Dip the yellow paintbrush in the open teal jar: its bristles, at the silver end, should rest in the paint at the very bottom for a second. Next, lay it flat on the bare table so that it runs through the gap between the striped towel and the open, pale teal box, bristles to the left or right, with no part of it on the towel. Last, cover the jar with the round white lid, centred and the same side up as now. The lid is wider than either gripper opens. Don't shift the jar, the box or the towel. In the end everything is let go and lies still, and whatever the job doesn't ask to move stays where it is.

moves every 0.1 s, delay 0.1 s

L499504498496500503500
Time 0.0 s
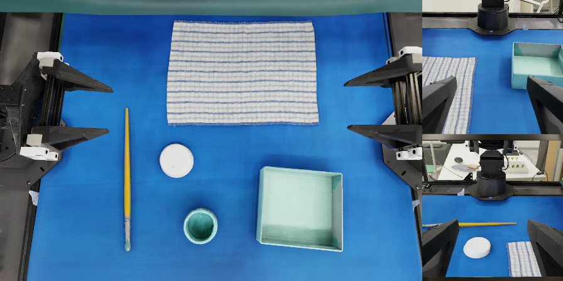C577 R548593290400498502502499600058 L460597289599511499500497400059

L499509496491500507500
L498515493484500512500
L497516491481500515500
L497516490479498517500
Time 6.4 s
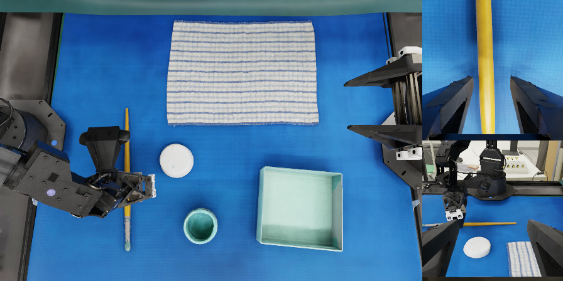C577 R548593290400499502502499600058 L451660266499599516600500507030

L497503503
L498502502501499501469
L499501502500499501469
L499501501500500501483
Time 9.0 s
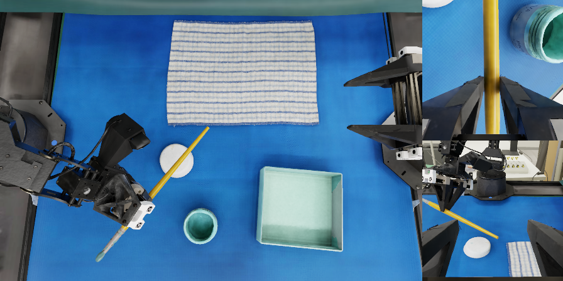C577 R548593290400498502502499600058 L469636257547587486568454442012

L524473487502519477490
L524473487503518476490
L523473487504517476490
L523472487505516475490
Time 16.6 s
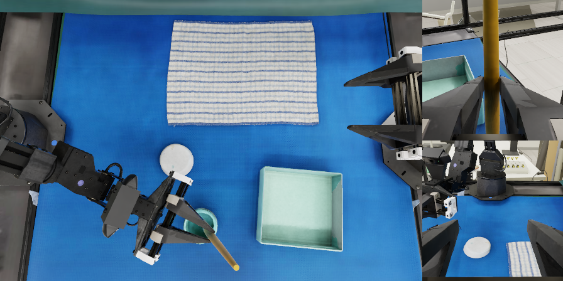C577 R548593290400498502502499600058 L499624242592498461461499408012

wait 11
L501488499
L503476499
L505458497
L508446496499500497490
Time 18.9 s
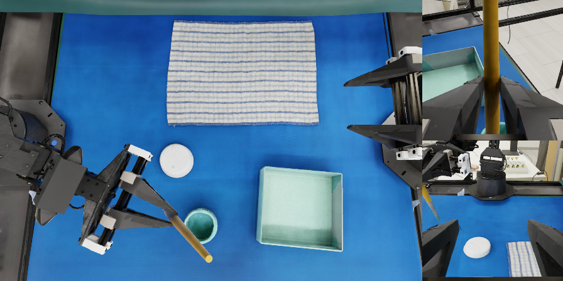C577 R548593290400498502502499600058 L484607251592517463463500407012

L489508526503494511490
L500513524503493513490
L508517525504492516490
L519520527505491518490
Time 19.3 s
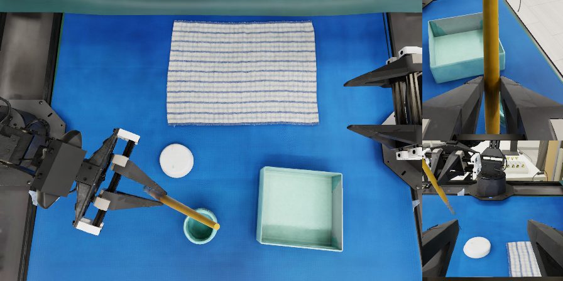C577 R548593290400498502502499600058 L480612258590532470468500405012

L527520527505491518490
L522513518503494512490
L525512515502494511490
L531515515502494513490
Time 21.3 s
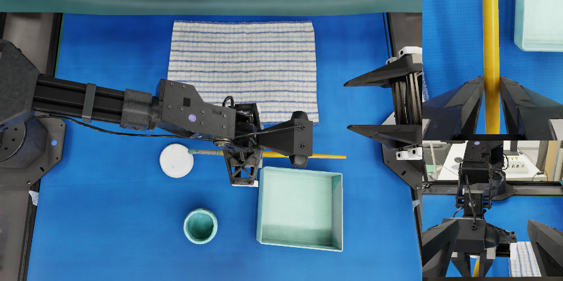C577 R548593290400498502502499600058 L524649283528596499495500400012

L529516516500496510490
L528519516500496508490
L520518513500497504490
L512514509
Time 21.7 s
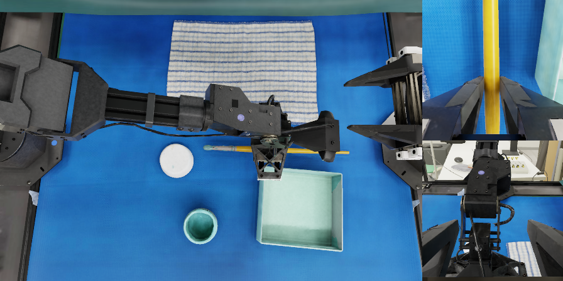C577 R548593290400498502502499600058 L530657286516599500498501400012

L509505507500498497490
L508502505500498497490
L506500505
L505499506
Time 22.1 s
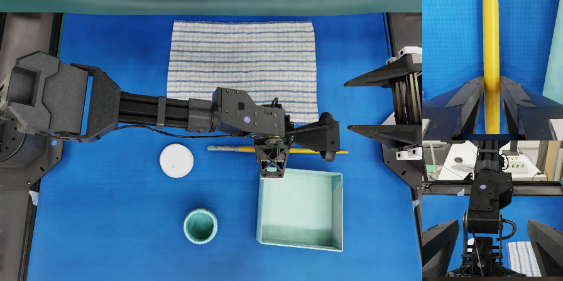C577 R548593290400498502502499600058 L532661286515599500498501400012

L505498505500498498525
L505498506500498498525
L506497505500498498518
L505495504
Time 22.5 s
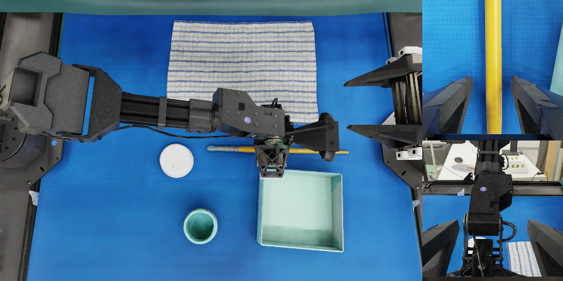C577 R548593290400498502502499600058 L532662287515599501499501400035

L505495503
L504495503
L503497503
L502490502
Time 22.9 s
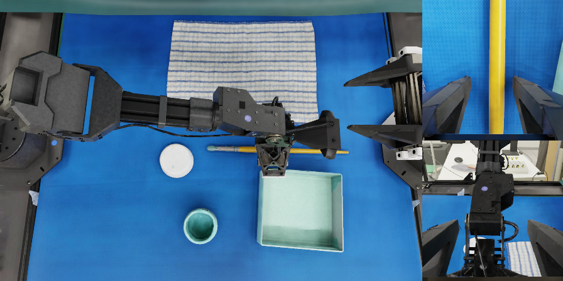C577 R548593290400498502502499600058 L533661287516599501500501400035

L501483501
L500469500
L501455499
L502460499
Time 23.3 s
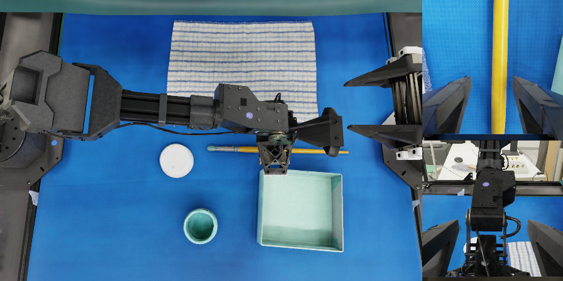C577 R548593290400498502502499600058 L533657288514599501500501400035

L502470500
L502481500
L502484500
L502483499
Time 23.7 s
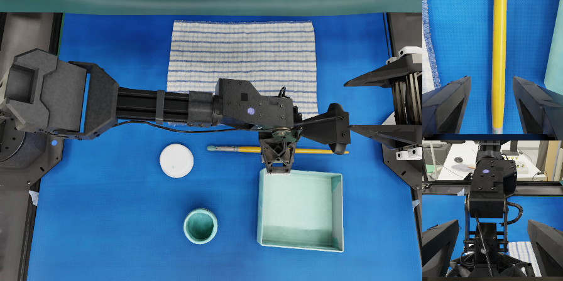C577 R548593290400498502502499600058 L533653288514599501500501400035

L502483500
L502487499
L501493499
L500497499
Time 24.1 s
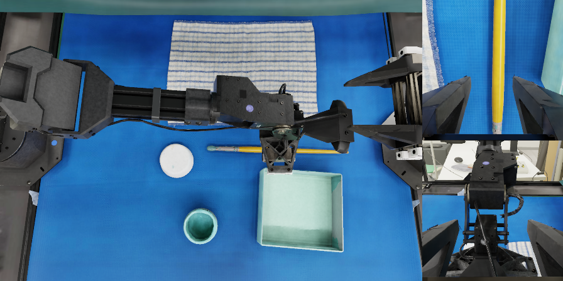C577 R548593290400498502502499600058 L533650288516599501500501400035

hold
hold
hold
hold
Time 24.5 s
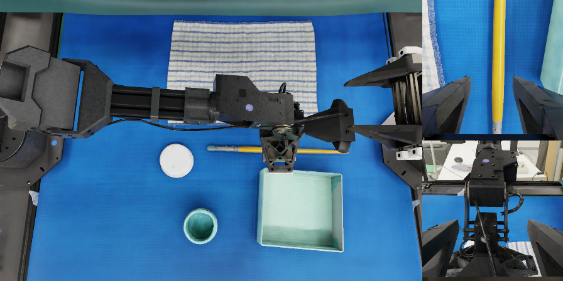C577 R548593290400498502502499600058 L533649288517599501500501400035

hold
L495501498501504501500
L492501497501508501500
L483503495503515501500
L477504493504520502500
L473505490505523502505
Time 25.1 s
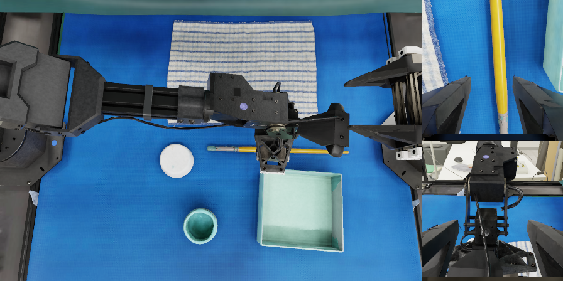C577 R548593290400498502502499600058 L529648288517599501486503401035

L471506488506525503505
L471507487506526503505
L470507488505526503500
R495505500495500497500 L470507490505525503500
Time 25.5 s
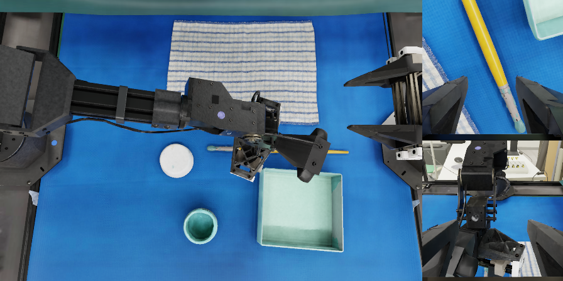C577 R548593290400498502502499600058 L520648285516599503456509411041

R490510500490500493500 L469508490505525504500
R482517501483501488500 L469509489505525504500
R476518501479502486500 L469509489505526504500
R474521502477504484500 L469509490505526504505
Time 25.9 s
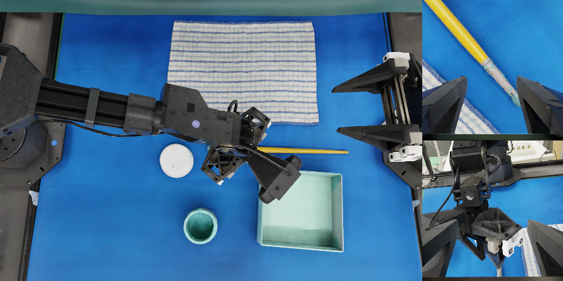C577 R543599290401511502504518598058 L510648282515599504431513429041

R473522502477505484500 L469510490505526505505
R473521501477507484500 L469510489505526505505
R473521501476508484500 L469510490505525505500
R473520500476509484500 L469511490505525505500
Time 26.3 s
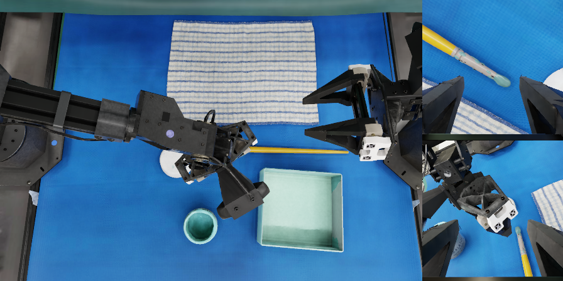C577 R535607290405530502515541590058 L502648280514599506413515452047

R473520501477510484500 L469511490505525505500
R473520501477511484500 L469511490504526505500
R474520501478512484500 L469512491505526506500
R473519502479513484500 L468513491505526506505
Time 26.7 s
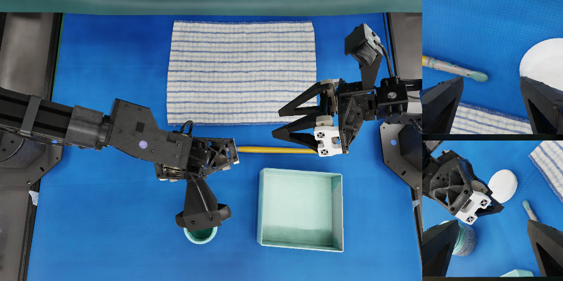C577 R526616290414550502536560571058 L493648277513599507403514482047

R474519502480513484500 L468512491505526506505
R474518502481514485500 L468513491505526506505
R474517501481515485500 L469513492505526506500
R474517502482516485500 L468513492505525507500
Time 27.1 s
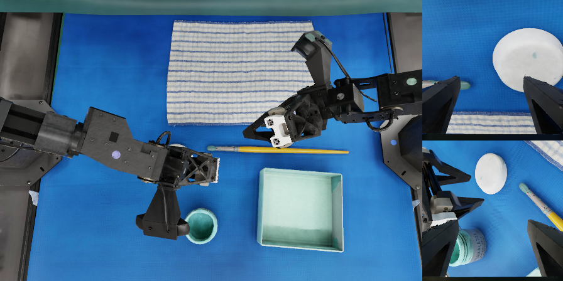C577 R516625290428569499563566541058 L483649274513599509402511518054

R475516502482516485500 L468513492505525507500
R475515502482517485500 L469513493505524507500
R475515502482518485500 L471514493504524507500
R475514502483518484500 L475513495504519506500
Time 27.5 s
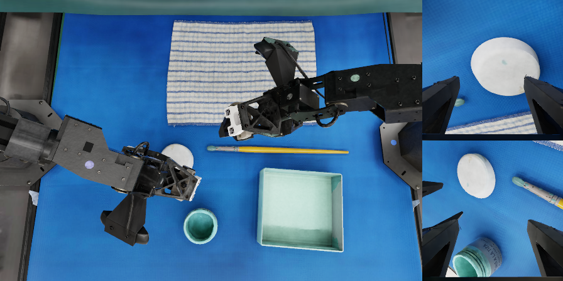C577 R508633290442581496580558515058 L476649272512599510410507544054

R475514502483518484500 L479514497504515506500
R476513501485519484500 L485513498503509505500
R476513502487520484500 L489513499502504505500
R475512501489521484500 L491513500501502505500
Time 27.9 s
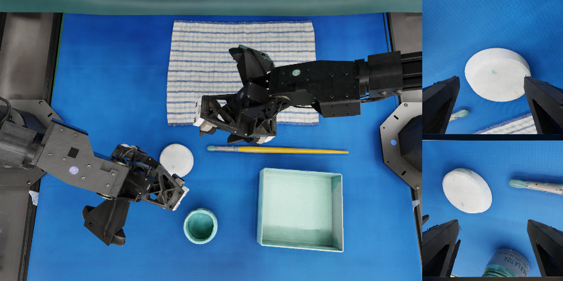C577 R500641290459591490591539483058 L472649271512599511418504557054

R475512502490521483500 L492512501501502504500
R475511502491521483500 L491513501501501505500
R476511503492521483500 L492513501501501505500
R479506502494518486500 L494511500501501504500
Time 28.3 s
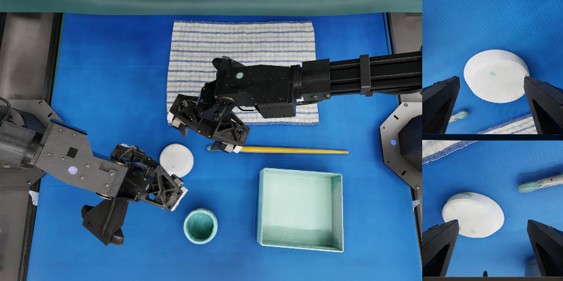C577 R490651289481597485587510451058 L471650270512599510418504558054

R483502503496515489500 L495510500501500503500
R489494503499508495500 L497506500
R495489502500503499500 L498504500
R497486502
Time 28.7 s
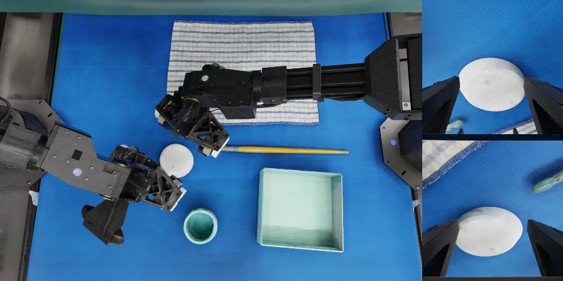C577 R486655290490598483581499441058 L470652271509599511418501558054

R497485502
R498486502
R498485502
R498487502
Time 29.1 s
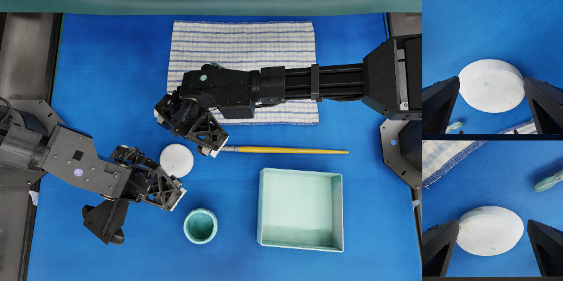C577 R486655290490598483581498441058 L470652271509599511418501558054

R498488502
R498489501
R498492500
R499495500
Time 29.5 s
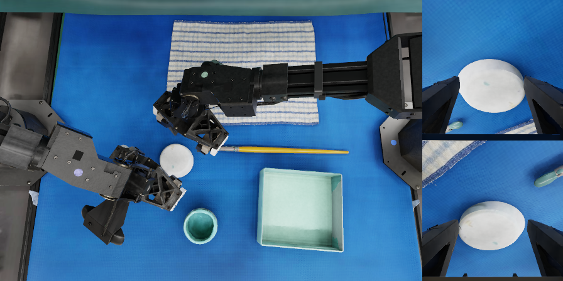C577 R486652290489598484581499441058 L470652271509599511418501558054

hold
hold
hold
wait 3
R500508499500500500485 L500506499500500500487
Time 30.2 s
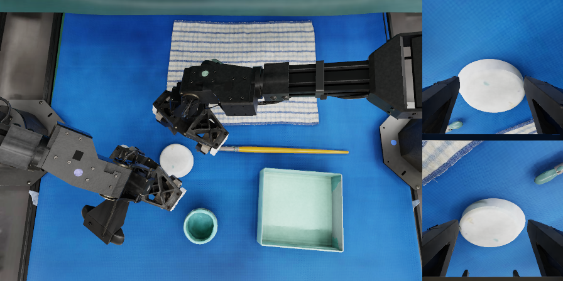C577 R486651290488598484581500441058 L470652271509599511418501558054

R500516499500500500485 L500512498500500500487
R500521500500500499473 L500516498500500501474
R503526499500500498480 L500516498500500500480
R505529499500499497490 L500513498501500500489
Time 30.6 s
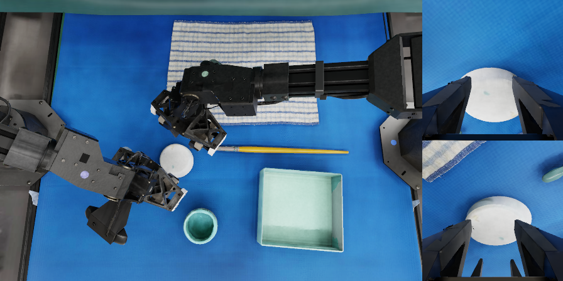C577 R484653291485598484580502440026 L470657270509599511418501557024

R506525498500499496500 L500508498
R506524499500499496495 L501507498
R506523498500499496495 L500506499
R506524498499499497500 L501506500
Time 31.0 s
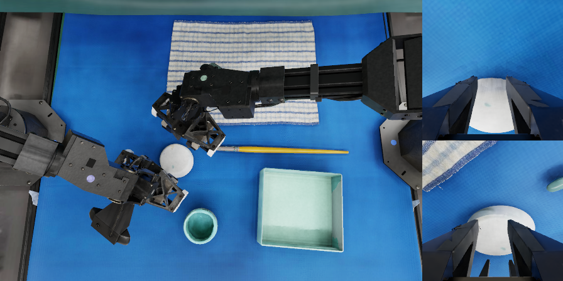C577 R484656291485598484580502440021 L470660270509599512418500557023

R506522498499499497500 L500505500
R506522497500499497500 L500506500
R506523498500499496500 L501507501
R507521498500499496500 L500505501
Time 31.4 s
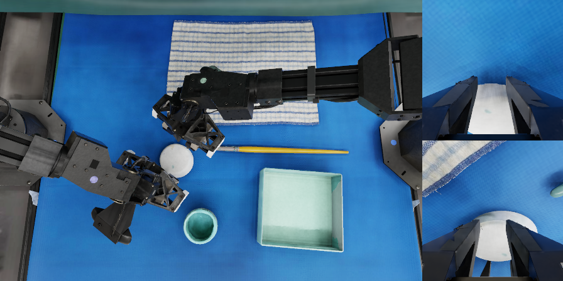C577 R483658291485598484580502440021 L471662270509599512418500558023

R507518499500499497500 L499502500
R506516499500499497500
R506515498500499497500
R506514498500499497500
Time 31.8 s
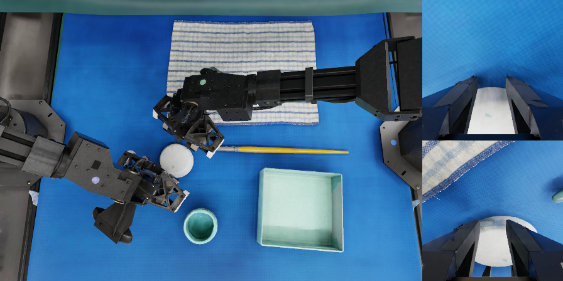C577 R483659291485598484579502439021 L471662270509599512418500558023

R506514498500499497500
R506512498500499497500
R504507499
R502505498
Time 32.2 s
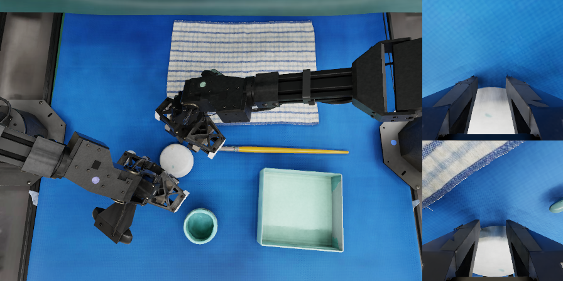C577 R485662291488598484580500440021 L471662270509599512418500558023

R501502499
R501502499
R501502499
R498499495 L502499503
R496499492 L504498506
R496499490 L504498506
R495499488 L505499507
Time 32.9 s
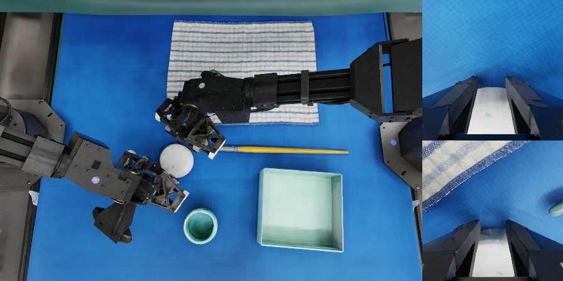C577 R484663290488598484580500440021 L471662270509599512419500558023

R495498485499498501500 L506499508
R495499483 L507499509500499499500
R494498482498498502500 L508500511
R494499479498498502500 L508500513500497499500
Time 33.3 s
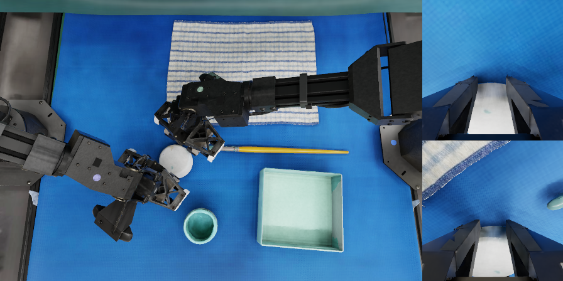C577 R484663289489598484580500441021 L471662271508599512419500559023

R494499479498498502500 L509499512500497498500
R495499480498498501500 L508499512500497499500
R493492479498498503500 L512492511500497497500
R490485478498498504500 L515486511500497495500
R490480478498497504500 L516482511500497495500
R489475477498497505500 L517478511500497494500
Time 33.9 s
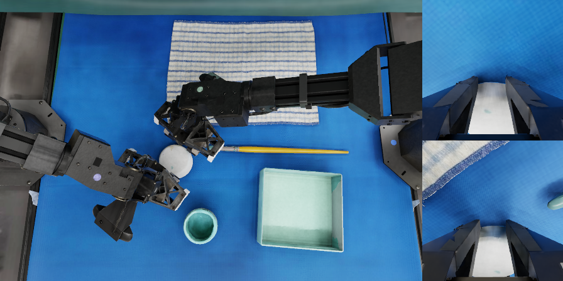C577 R484662289489598484580499441021 L471662271508599512419500559022

R489469476498497506500 L518472511499498494500
R487461474498497507500 L519467512499498493500
R487455474498497507500 L517464513500497494500
R487452473498497507500 L516463514500497494500
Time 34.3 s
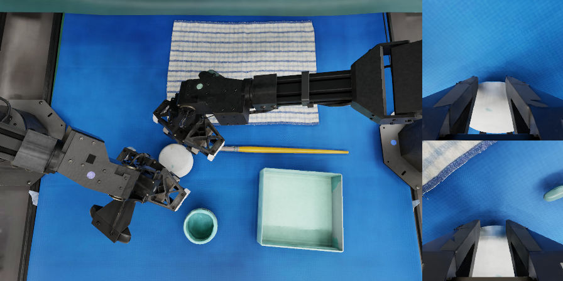C577 R484658289490598484581499441021 L472655271509599511419501558022

R487452472498498507500 L516463514500498494500
R488452471498498507500 L517463514501498494500
R490453469498497507500 L518464512501498494500
R492452467497497507500 L518464510500498494500
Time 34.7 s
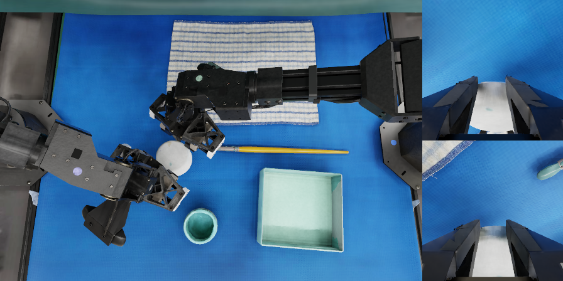C577 R484651289490598484581499441021 L472648271509599511418501558022

R496456460497497506500 L519467505501498495500
R500461455497496504500 L520471500501498496500
R502466449497496504500 L521477495501499497500
R504469446497496504500 L522482492501499497500
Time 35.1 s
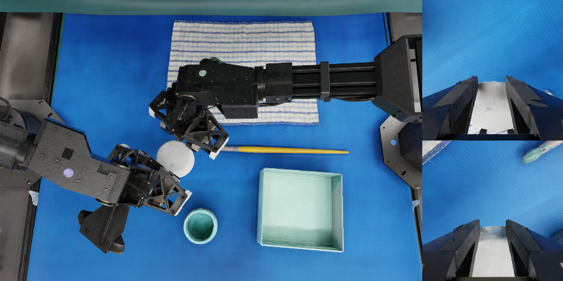C577 R486644287491598484580498441021 L474640268509599511418501557023

R505473444498496505500 L523488490502499497500
R506476444497496505500 L524489490502498497500
R506479444497496505500 L524492490502498497500
R507481445497497505500 L525492490501498496500
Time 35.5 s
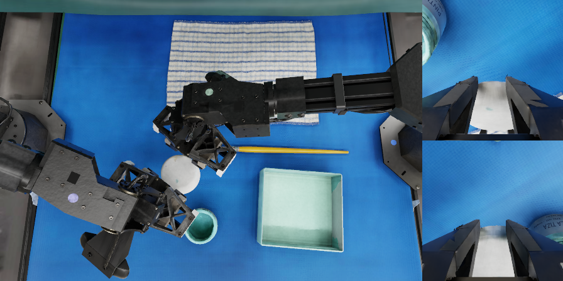C577 R490641277493598484581497441021 L478638259508599512419500558023

R507482446497497505500 L525492491501497496500
R507482445497497506500 L525492490501497496500
R507482447497497506500 L526493491501497496500
R507482446497497506500 L527492491501497496500
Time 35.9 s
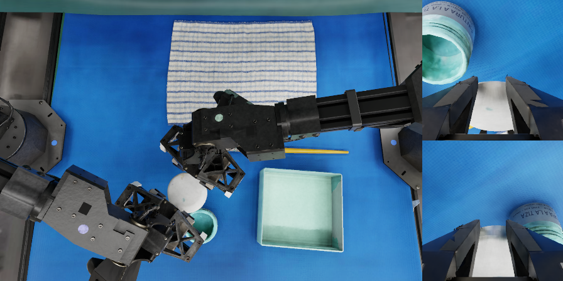C577 R493641269493598484581497441021 L481638251509599511419500558023

R504482456497497506500 L523492501501497496500
R503483460497497505500 L523491503501496496500
R503483460497498505500 L523491504501496496500
R504483459496498505500 L523492504501496496500
